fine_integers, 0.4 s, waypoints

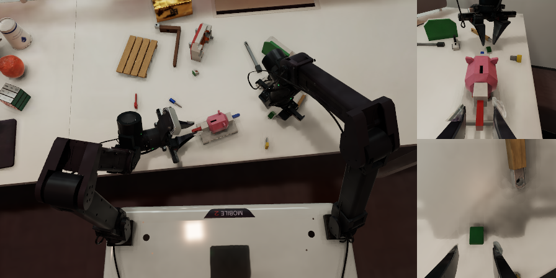R 350 -155 37, -1 0 -100, -75 -66 0, 33. L 280 100 75, 31 -92 -25, -95 -32 2, 29. Camera -36 55 902, 33 0 -95, -3 -100 -1
34951,-15547,3665,-28639,12899,97,3261,28042,9961,7498,16640,-11725,12673,2922

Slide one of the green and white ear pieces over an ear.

35045,-15576,1770,-28629,12792,41,3196,28033,9954,7486,16642,-11723,12670,3050
